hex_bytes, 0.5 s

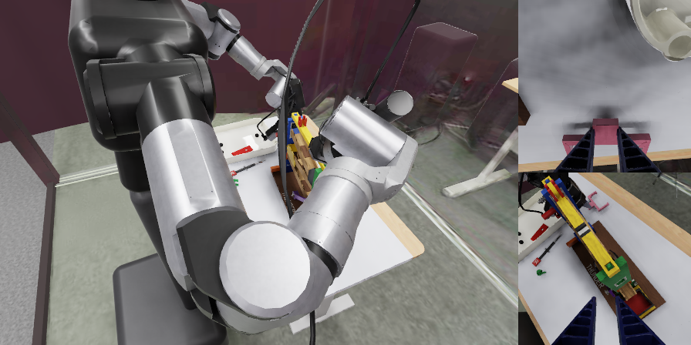R 166 492 507, 5 72 69, 93 21 -29, 21. L 159 795 905, 25 97 5, -23 1 97, 23. Camera 821, 0 72 69, 100 0 0

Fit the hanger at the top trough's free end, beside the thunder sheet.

7B477388C86D80EBEECE28D09CE57183081897CFFF
